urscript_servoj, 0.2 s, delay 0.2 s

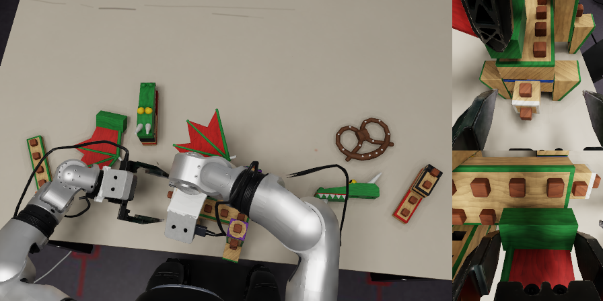R joints -121 -23 100 16 17 -11 73, 273 29 131, 12 -3 -99, 17 98 -1, 62. L joints -56 76 -66 11 -56 -20 -68, 250 105 101, -5 -89 -46, -99 11 -10, 77. Camera 99 -30 919, 30 3 -95, 9 -100 0
servoj([-2.1060, -0.4026, 1.7483, 0.2718, 0.3039, -0.1873, 1.2689]) # right
rq_move(62) # right
servoj([-0.9713, 1.3335, -1.1470, 0.1859, -0.9731, -0.3570, -1.1861]) # left
rq_move(16) # left

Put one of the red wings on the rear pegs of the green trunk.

servoj([-2.1009, -0.4029, 1.7552, 0.2749, 0.3072, -0.1892, 1.2695]) # right
rq_move(191) # right
rq_move(14) # left
